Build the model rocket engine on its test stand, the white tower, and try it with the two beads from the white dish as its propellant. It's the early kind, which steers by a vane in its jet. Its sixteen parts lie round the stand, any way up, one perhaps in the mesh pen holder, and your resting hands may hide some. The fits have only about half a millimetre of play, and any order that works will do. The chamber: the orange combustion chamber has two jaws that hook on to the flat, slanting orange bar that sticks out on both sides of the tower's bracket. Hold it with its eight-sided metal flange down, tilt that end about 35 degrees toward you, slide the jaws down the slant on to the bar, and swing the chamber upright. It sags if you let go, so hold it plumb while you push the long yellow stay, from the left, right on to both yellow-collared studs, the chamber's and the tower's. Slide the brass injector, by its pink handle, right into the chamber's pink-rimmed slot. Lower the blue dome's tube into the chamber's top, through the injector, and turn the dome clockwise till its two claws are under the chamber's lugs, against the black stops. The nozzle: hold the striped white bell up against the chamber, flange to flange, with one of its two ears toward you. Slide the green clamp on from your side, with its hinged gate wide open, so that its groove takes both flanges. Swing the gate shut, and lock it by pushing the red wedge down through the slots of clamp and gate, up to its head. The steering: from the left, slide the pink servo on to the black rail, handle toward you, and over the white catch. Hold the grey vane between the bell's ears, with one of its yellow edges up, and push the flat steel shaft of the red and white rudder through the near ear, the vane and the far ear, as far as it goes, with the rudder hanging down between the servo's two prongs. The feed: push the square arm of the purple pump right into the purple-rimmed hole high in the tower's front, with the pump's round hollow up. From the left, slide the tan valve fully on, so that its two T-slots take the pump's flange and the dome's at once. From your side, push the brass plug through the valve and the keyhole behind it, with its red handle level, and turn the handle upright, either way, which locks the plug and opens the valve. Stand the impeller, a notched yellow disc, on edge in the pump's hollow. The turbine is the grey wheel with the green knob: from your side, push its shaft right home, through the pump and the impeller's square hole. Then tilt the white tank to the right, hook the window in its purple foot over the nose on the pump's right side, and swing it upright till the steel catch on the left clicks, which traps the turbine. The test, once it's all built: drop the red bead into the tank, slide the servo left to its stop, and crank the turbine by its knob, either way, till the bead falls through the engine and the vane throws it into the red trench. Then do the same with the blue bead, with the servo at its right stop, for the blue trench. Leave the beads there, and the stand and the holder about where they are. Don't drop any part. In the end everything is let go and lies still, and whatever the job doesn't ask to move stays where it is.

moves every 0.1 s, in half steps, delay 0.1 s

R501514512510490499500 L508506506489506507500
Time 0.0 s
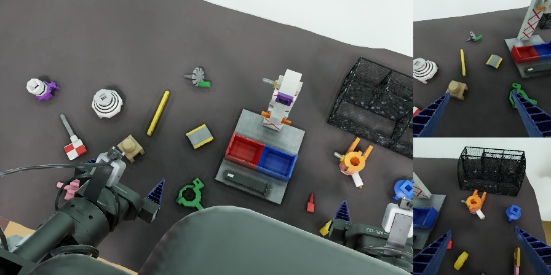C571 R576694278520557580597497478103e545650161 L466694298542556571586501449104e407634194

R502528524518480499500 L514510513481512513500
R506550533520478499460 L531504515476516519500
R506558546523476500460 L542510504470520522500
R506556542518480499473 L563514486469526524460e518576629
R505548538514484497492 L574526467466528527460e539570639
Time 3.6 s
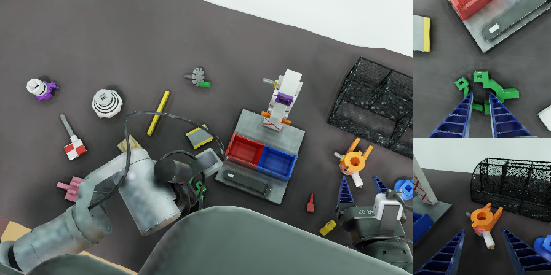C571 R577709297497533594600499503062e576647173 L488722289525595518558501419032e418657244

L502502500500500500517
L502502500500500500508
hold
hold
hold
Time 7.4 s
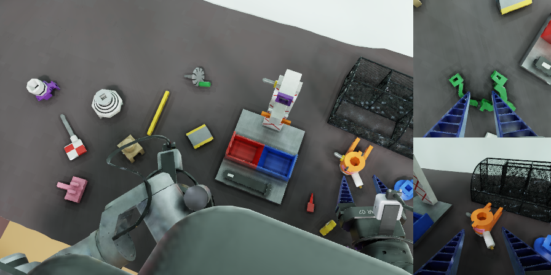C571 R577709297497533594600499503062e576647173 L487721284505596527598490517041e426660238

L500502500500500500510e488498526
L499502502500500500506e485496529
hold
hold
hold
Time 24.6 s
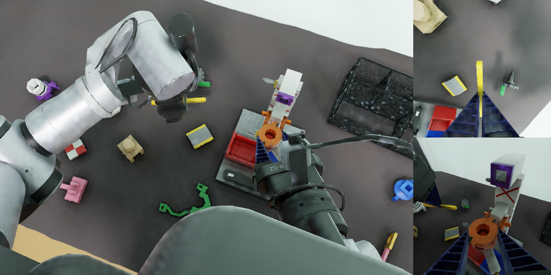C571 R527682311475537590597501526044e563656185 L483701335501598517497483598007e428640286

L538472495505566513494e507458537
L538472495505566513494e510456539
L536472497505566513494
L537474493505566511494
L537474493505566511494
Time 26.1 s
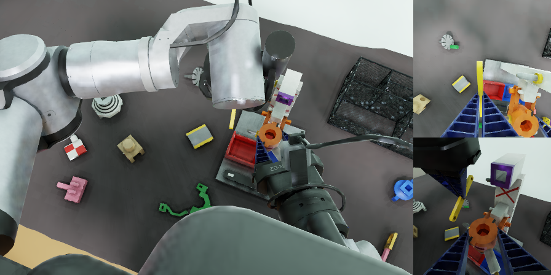C571 R527682311475537590597501526044e563656185 L513681327509596528597497478007e443617302

L508494498505516503494
hold
hold
hold
L505498497502506501494
L513496495503512503494
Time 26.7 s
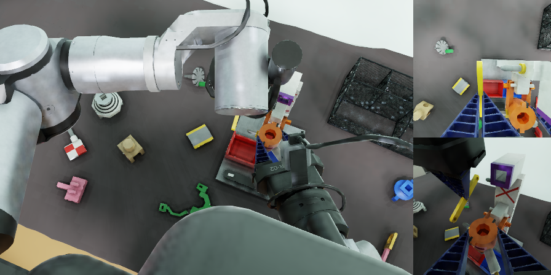C571 R527682311475537590597501526044e563656185 L515680326511595529595499468007e444613303

L520498491502508501494
L520500491
L511500495
hold
hold
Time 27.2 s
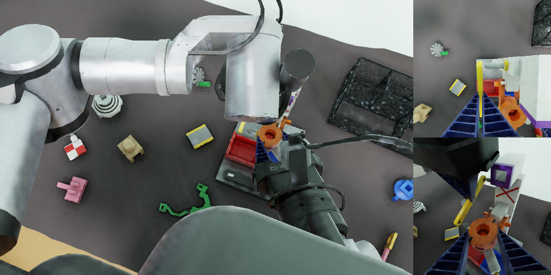C571 R527682311475537590597501526044e563656185 L518680325511595530593500463007e447613303

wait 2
L506500500500502498494
L512500499
L512498497498502499494
L510498498
L510498498
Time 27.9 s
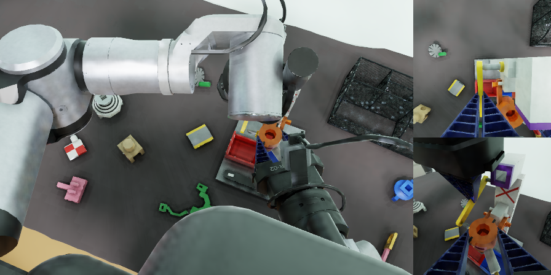C571 R527682311475537590597501526044e563656185 L520680325512595529593500462007e448613303

L509500496
L511500495e505488503
L511500495e507486502
L508500498
L506500499
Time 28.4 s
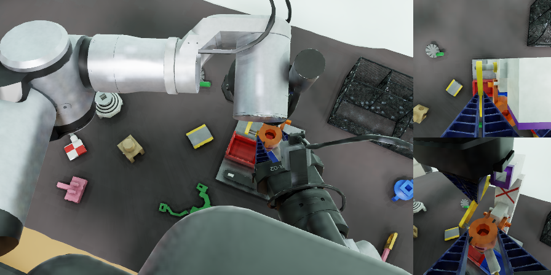C571 R527682311475537590597501526044e563656185 L522680324512595529593500462007e450611303

L504500499
L504500499
L504500499
L504500499
L504500499
L504500499
L504500499
L504500499
L504500499
L504500499
L504500499
L504500499
R500500500500500500514 L506500499
L510500498
R504504499 L509500496
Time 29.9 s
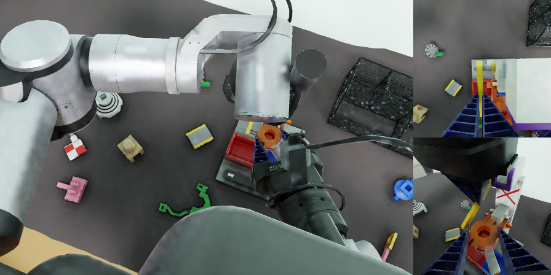C571 R526681311475536590596502526052e563656185 L522680324512595529593499462007e450611303

R506508499500500498491 L505502497500500498494
R506508499500500500490 L504502499
R506510499498502499495 L503502497
R506510499 L507502496
R505508497 L511500495
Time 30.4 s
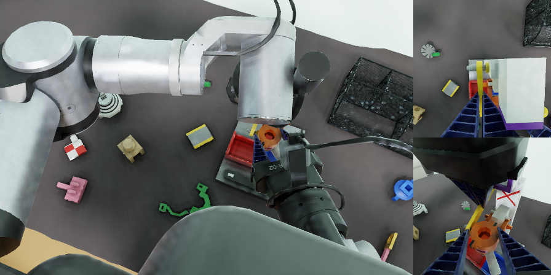C571 R526681311475535590596502526048e563656185 L524680323513595529593498462007e451612303

R505506497 L505500497
R505508497
R503508497
R503508497
R503508497
R503508497
R503508497
R503506497
R504504499
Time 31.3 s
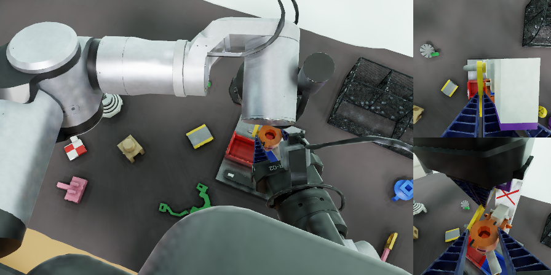C571 R526681311475536590597501526048e563656185 L525680323513595529593499462007e452612303

R502504500
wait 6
R502500500
R502498500
R507494486
R510488473
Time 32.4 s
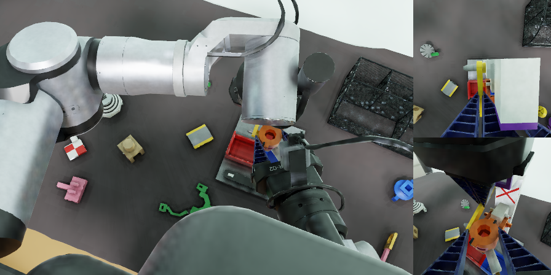C571 R526682311475536590597502526048e563656184 L525680323513595529593499462007e452612303

R519484460504500499500
R526478454506502499500
R556482459524508490500
R581482469545514480500
R580502457542514477500
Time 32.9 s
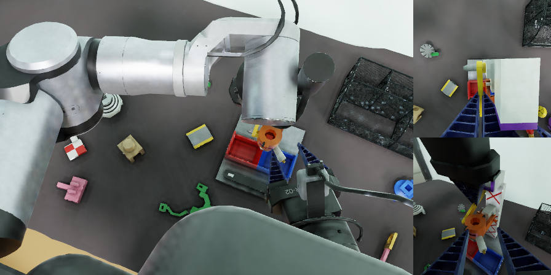C571 R535676301480523595597493522048e563651171 L525680323513595529593499462007e452612303

R564502453538510480500
R547500459533506483533
R536502464527504485533
R520502481512502491520
R509506496
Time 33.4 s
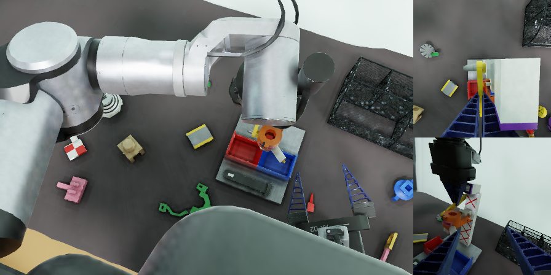C571 R548674292487494599596472511079e555648160 L525680323513595529593499462007e452612303

R502498501
hold
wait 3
R500494502501498498500e504500501
R491486504505494495500e510502506
R480472509511488493500e517504510
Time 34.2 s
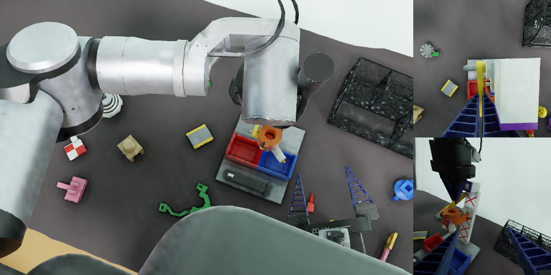C571 R548674291486494599595470511081e556648160 L525680323513595529593499462007e452612303

R466462513514480488500e523504517
R455456511517474485500e530504521
R446452507518470483500e535504524
R435458502517466479500e540502527
R426466494516460475500e543502532
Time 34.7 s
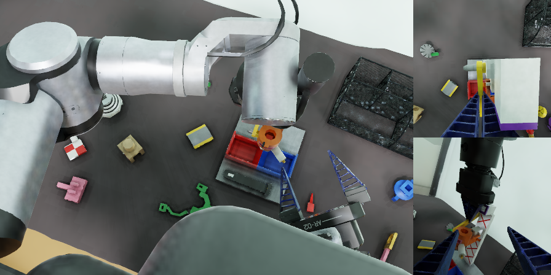C571 R537664294463484592586456526081e563648165 L525680323513595529593499462007e452612303

R420478485514456474500e544500536
R424494478511454470500e547498538
R431514470506454466500e547494540
R444532467501456463500e545492538
R458544463496458462500e543490539
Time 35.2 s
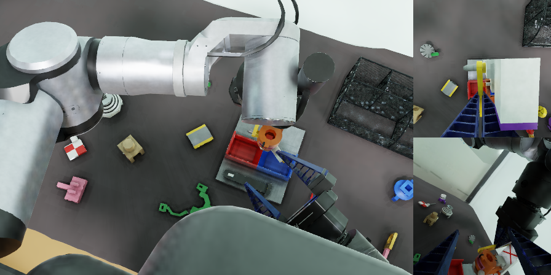C571 R517663288426493567553432551081e575648174 L525680323513595529593499462007e452612303

R475556467494464460500e541488539
R495562470492468461500e538486536
R510564475490474461500e536486534
R524562481488482462500e530484529
R527554485489486466500e525486525
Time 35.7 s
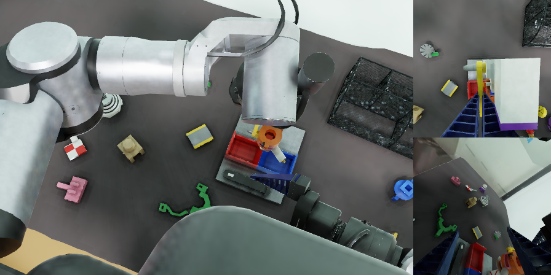C571 R515679280414528542508426566081e585644183 L525680323513595529593499462007e452612303

R529542491493488473500e520488522
R523530494493492481500e515492517
R516520498495496489500e509496510
R504508499e503498503
hold
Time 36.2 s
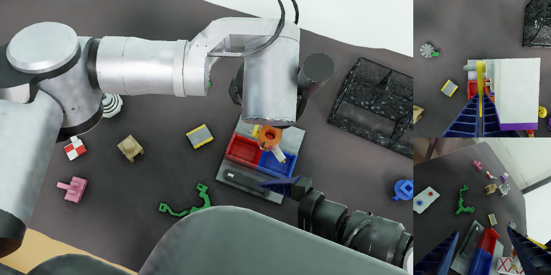C571 R521688278418546534489430570081e589642187 L525680323513595529593499462007e453612303

hold
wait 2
L502500500498500500514
L502500500498500500509
L500500500500500500505
L495498503
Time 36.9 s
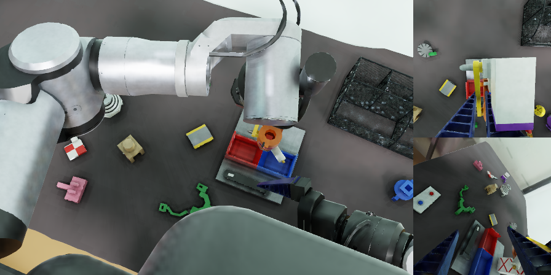C571 R521688278418547533489430571081e589642187 L526680322514595528592498462016e453612303

L494486500
L491474496
L482462492502494500500
L472456488502486500500
L439474487506472500540e464474511
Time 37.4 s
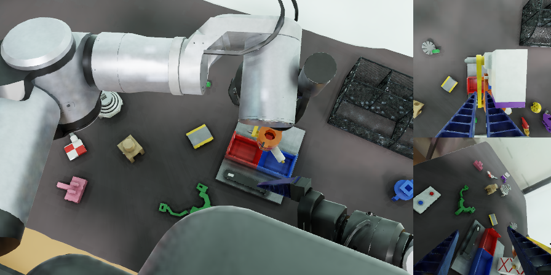C571 R521688278418547533489430571081e589642187 L524675320513595529594497465016e450610303

L412492487511462501540e447478511
L386518492512462507540
L379532496514460507533
L374544499515460511520
L379546502515462511507e450496498
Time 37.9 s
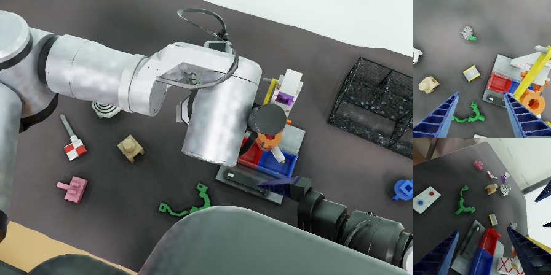C571 R521688278418547533489430571081e589642187 L500677318499591541600500501078e438609304

L380550508518464512500e458492498
L382552516522468513500
L384558515524468514500
L382560516524468514500
L390562522527470516500e494522491
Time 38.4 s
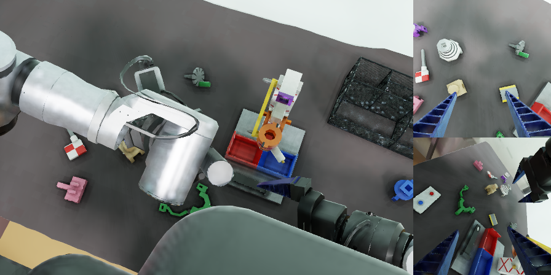C571 R521688278418547533489430571081e589642187 L471691321477581554594504534081e429613302

L393562527529470517500e508524492
L416550534529478517500
L427544531527480518500
L448532530526484514500
L460526529524488513500e532528490
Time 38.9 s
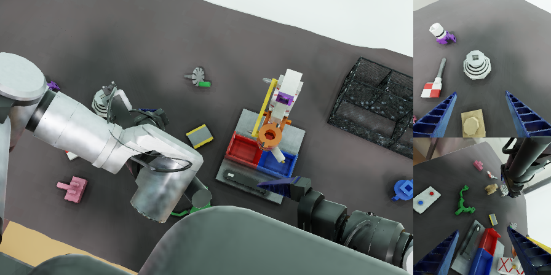C571 R521688278418547533489430571081e589642187 L451705328456562565584503555081e431622299

L472518528519490512500e533518494
L480508528515494511500
L483506523510496506500
L480508518
L486502512
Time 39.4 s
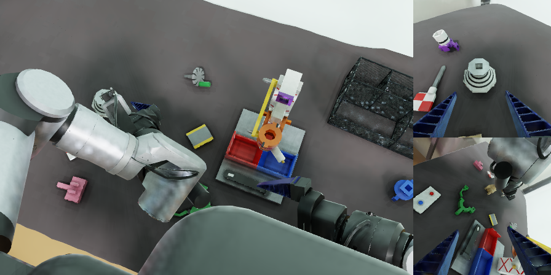C571 R521688278418547533489430571081e589642187 L446710334449550569581501559081e436628297

L489496505
L491494504
L491494504
L492494502
L492496502
L493496504
L493494504
L492494502
L492496502
L492496502
L493494504
L493494504
L483502515
L475508525
L471506526
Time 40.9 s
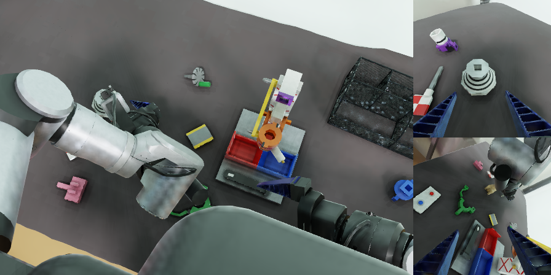C571 R521688278418547533489430571081e589642187 L445712336449551569581500559081e436628297

L476506520
L480504518
L481502515
L483502513
L482500511e482504494
